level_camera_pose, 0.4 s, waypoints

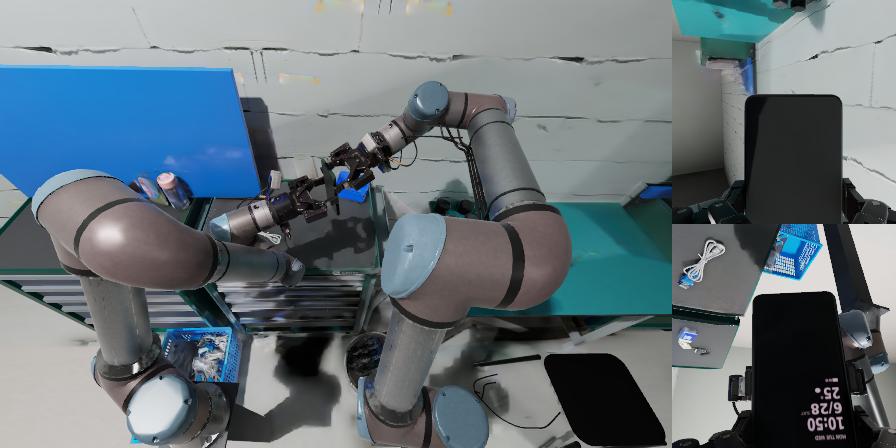R -7 506 549, -82 40 -40, 42 -3 -91, 78. L 0 538 552, 90 -11 42, -42 0 91, 77. Camera 904, 2 78 62, 100 -2 0
R498626387418540460542497409078 L500635388590489542458500591077

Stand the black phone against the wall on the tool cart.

R498626387417540460542497409038 L500634388590489541458500591088
